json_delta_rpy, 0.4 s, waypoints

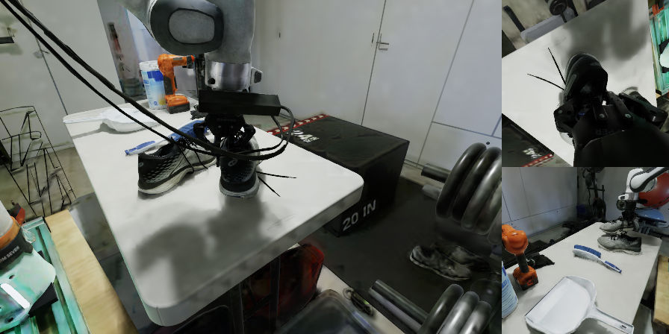R 439 -173 110, -11 6 -99, -84 53 13, 20. Camera 134 -600 403, 58 63 -51, 73 -69 -3

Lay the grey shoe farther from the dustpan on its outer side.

{"arm": {"position": {"x": -20.5, "y": 1.7, "z": 10.7}, "rotation": {"roll": 17.4, "pitch": 13.7, "yaw": -12.5}, "grip": 0.00}}
